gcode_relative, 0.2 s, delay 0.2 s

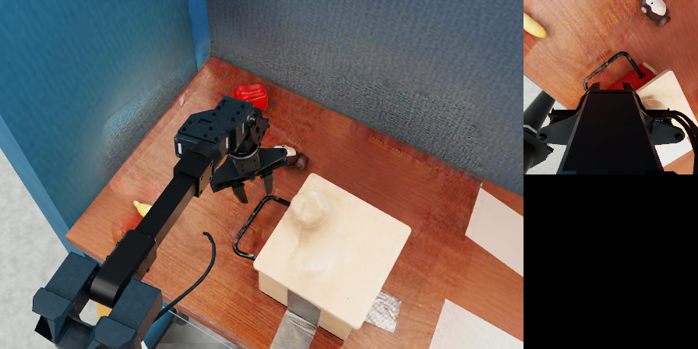R 325 57 142, 7 -8 -99, 84 -54 10, 26. Camera 4 -193 879, 40 30 -87, 59 -81 0

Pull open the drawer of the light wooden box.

G91 G1 X1.3 Y-3.9 Z-9.4 A-0.5 B0.9 C3.7 S24.4
